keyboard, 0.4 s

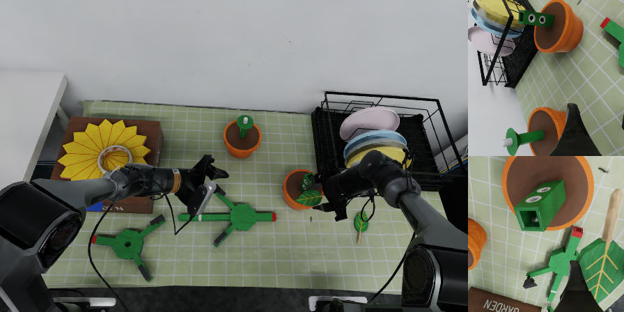R 266 716 274, -28 95 11, 22 17 -96, 41. L 20 722 312, 78 57 26, -40 77 -49, 39. Camera 893, 7 88 47, 100 -8 0

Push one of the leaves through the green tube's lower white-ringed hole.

R> a64 r27 w61 i4 e10 j15 x13 L> d28 r50 w24 i24 e11 j3 x7
